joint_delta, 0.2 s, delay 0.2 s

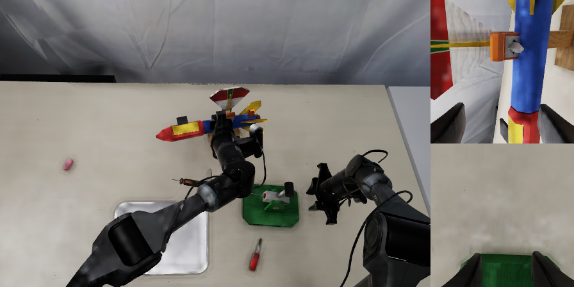R joints -14 107 -55 19 49 63, 297 -323 49, 3 22 -97, -100 2 -3, 40. L joints -55 132 -111 64 62 -6, 451 -51 180, 86 18 -48, -47 -11 -87, 58. Camera -4 -3 926, 48 -5 -88, -2 -100 4

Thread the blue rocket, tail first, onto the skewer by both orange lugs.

R506527522523470504501 L499498501501499499499
